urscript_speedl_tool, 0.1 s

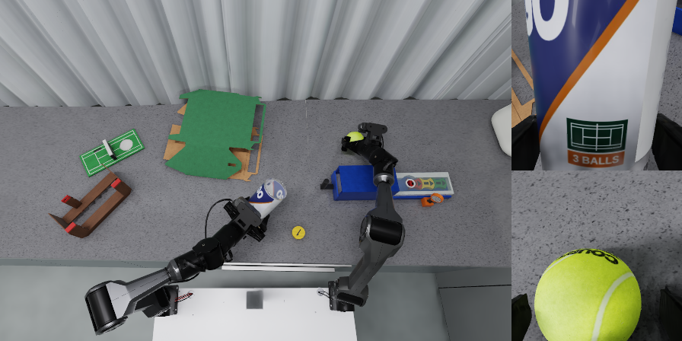R 383 1023 536, -7 76 64, 98 17 -9, 92. L 5 908 246, 50 56 67, 73 15 -67, 74. Camera 1056, 0 92 38, 100 0 0

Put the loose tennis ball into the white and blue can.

speedl(in_tool([-0.002, -0.005, -0.003, -0.01, -0.03, 0.00]), a=5) # right
rq_move(33) # right
speedl(in_tool([0.000, 0.000, 0.000, 0.00, 0.00, 0.00]), a=5) # left
rq_move(171) # left
